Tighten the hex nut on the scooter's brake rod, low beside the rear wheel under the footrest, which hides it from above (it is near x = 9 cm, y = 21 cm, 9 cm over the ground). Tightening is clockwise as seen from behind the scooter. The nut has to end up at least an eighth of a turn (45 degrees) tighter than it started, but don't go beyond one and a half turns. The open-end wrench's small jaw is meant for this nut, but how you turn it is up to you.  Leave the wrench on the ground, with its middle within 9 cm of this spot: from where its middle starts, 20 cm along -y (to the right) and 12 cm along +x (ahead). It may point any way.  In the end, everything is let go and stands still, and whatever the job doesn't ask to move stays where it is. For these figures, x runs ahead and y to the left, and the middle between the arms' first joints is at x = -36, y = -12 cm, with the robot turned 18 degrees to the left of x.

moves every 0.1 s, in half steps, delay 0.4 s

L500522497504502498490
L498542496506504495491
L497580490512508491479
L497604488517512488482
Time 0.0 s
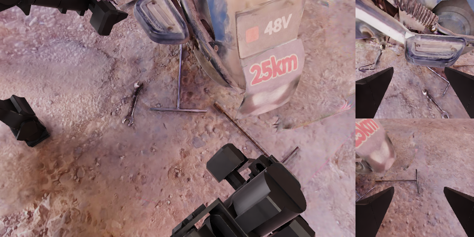C567 R545624272559566546562499422086 L466619375561563548561500421087

L501624486522514487467
L505626486525516486488
L517628488529520484468
L526626489530522483489
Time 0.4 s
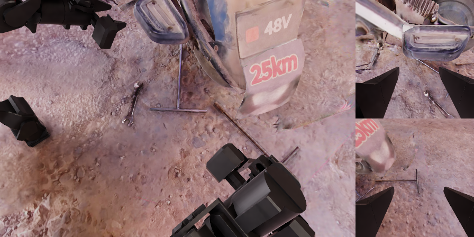C567 R545624272559566546562499422086 L465630374566558549558502419057

L557606497533526482481
L585584506536528482500
L609548521532524484490
L619522531524518485500
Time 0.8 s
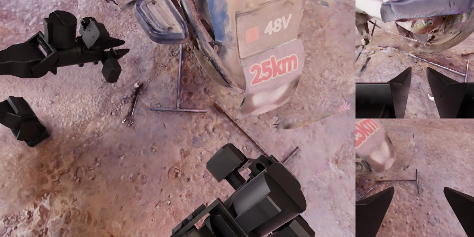C567 R545624272559566546562499422086 L467656372577542549549512413015

L606506532514512488500
L585500526510510490500
L557494520508506493500
L538498513
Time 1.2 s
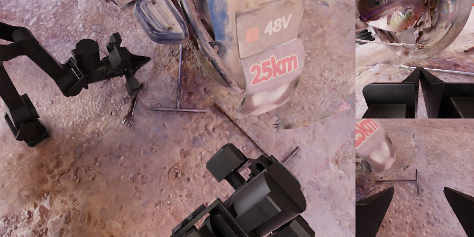C567 R545624272559566546562499422086 L481670373588522543537526411000

L519500504
L507500500
hold
hold
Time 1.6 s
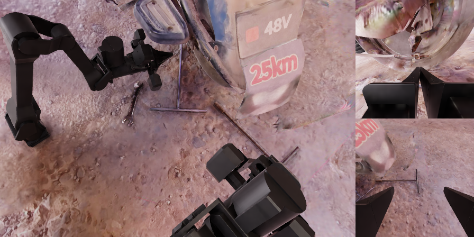C567 R545624272559566546562499422086 L499672379592514538532531410000

hold
L510506507
L516510515
L521512516
L521514516
L521516516
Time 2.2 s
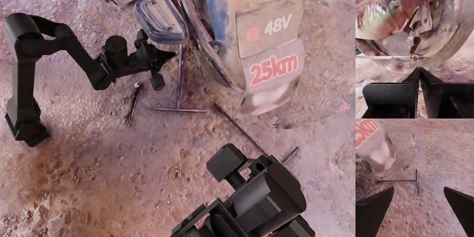C567 R545624272559566546562499422086 L501672379592514537531531410000

L522512517
L521514516
L523506512
L524502511
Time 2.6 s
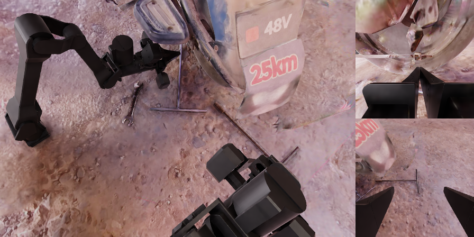C567 R545624272559566546562499422086 L505675382592514537532531410000

L527500510
L519494504
L513484500
L508480496
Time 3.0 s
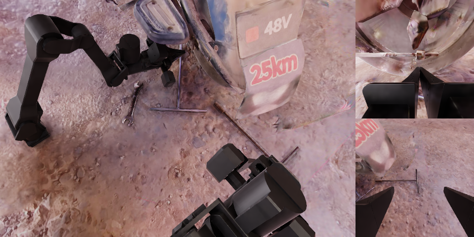C567 R545624272559566546562499422086 L509677385592514538532531410000

L505478494
L502482494
L502480494
L500482493
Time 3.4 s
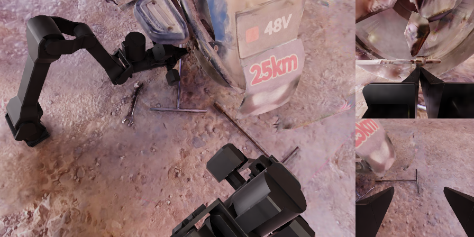C567 R545624272559566546562499422086 L513676386592515537531531410000

L499484494
L496486495
L498484496
L498484493
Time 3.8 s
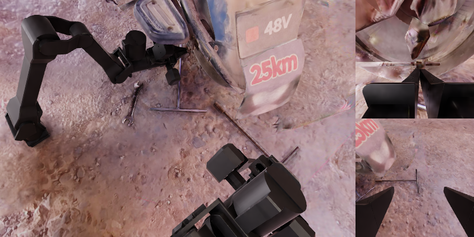C567 R545624272559566546562499422086 L512675386591517538532531410000

L499484494
L498484496
L498484496
L498484493
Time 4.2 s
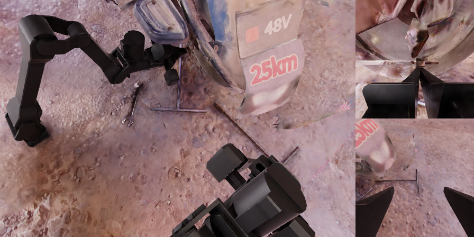C567 R545624272559566546562499422086 L511675385591518538532530410000

L499482494
L495484494
L490484493
L493486492
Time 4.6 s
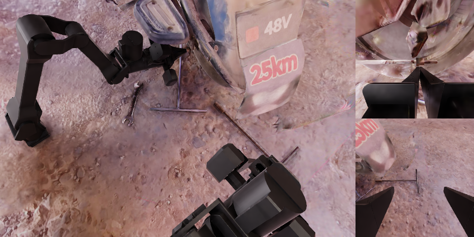C567 R545624272559566546562499422086 L510675384591518538532530410000

L491498496
L490502497
L488502496
L491500496
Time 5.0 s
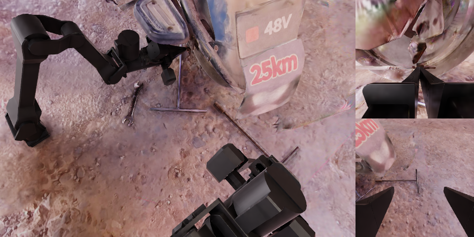C567 R545624272559566546562499422086 L509671383591515538532531410000

L491502496
L492502497
L492500497
L491500496
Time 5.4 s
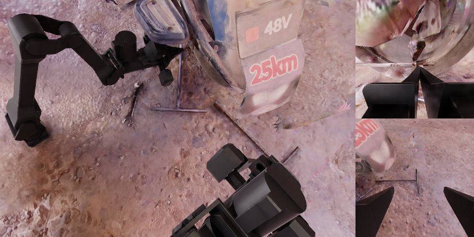C567 R545624272559566546562499422086 L507671382591515538532531410000

L491500496
L492500497
L492502497
L491502496
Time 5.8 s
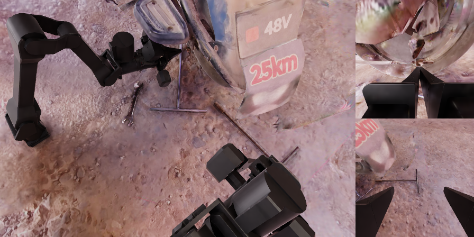C567 R545624272559566546562499422086 L505671382591515538532531410000

L491502496
L494502498
hold
hold
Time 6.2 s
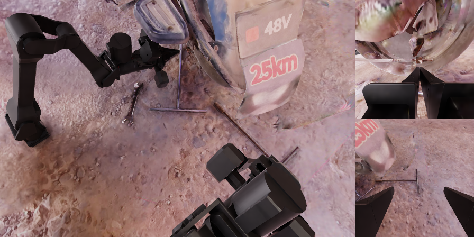C567 R545624272559566546562499422086 L504672381591515538532531410000

hold
hold
hold
L482500491490498500514
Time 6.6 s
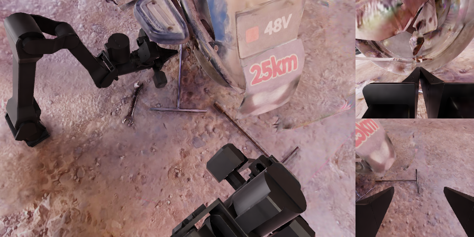C567 R545624272559566546562499422086 L502672381591514538532531410000

L466504482480494500507
L444506468464488505509
L430508460451484509500
L426508452444480511515
L429510452442476511505
L437508451442474514513
L443508453444474518507
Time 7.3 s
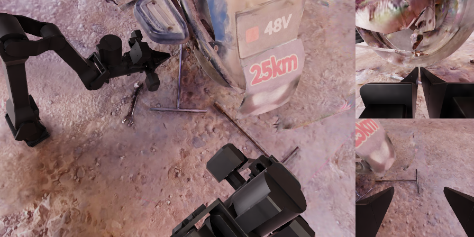C567 R545624272559566546562499422086 L494672376589523539536516408008

L449508452446474522512
L453506450448472523506
L456506452452468527511
L459506454454466531506
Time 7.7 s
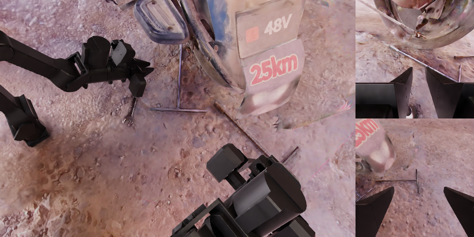C567 R545624272559566546562499422086 L481673366579547539551484416025

L466506455461466536510
L469506454464464538505
L474508458472464541508
L477512460478462543500
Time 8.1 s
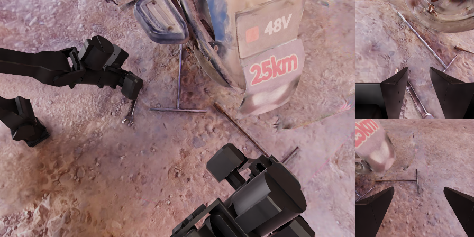C567 R545624272559566546562499422086 L471674356560573533571469437038

L484508471488468539500
L488508479494476535500
L494504488498484523500
L499504492499490514500
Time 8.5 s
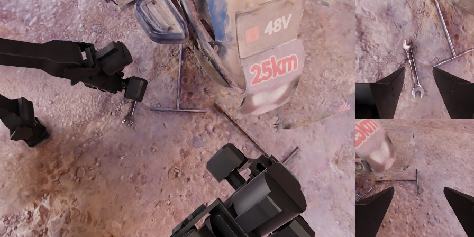C567 R545624272559566546562499422086 L466676348534590525589477461047

L500502497501494506500
hold
hold
hold
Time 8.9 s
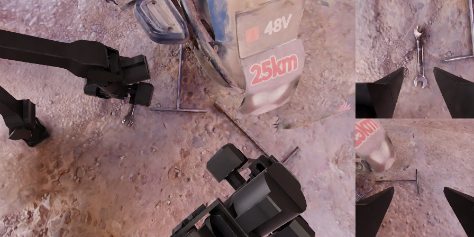C567 R545624272559566546562499422086 L464677343506597524598499479050

L505510504
L506518505
L510534510500498500487
L510548513500496500487
L508550513499496502492
